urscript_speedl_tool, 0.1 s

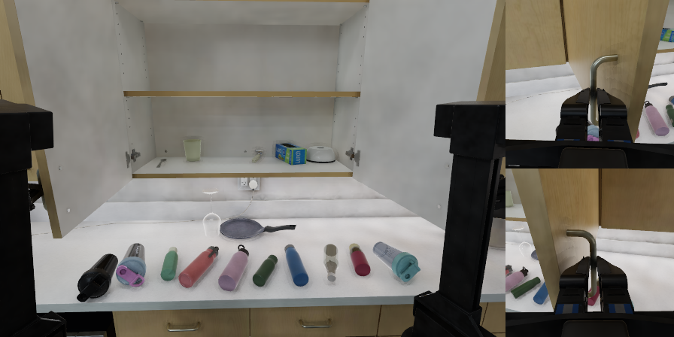R 490 194 609, -27 1 96, 96 0 27, 7. L -470 194 568, 25 -1 97, 97 1 -25, 8. Camera 627, 0 25 97, 100 0 0

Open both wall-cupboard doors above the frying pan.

speedl(in_tool([0.002, 0.019, -0.005, 0.00, 0.00, 0.00]), a=5) # right
rq_move(249) # right
speedl(in_tool([0.000, -0.011, -0.001, 0.03, 0.00, 0.01]), a=5) # left
rq_move(249) # left
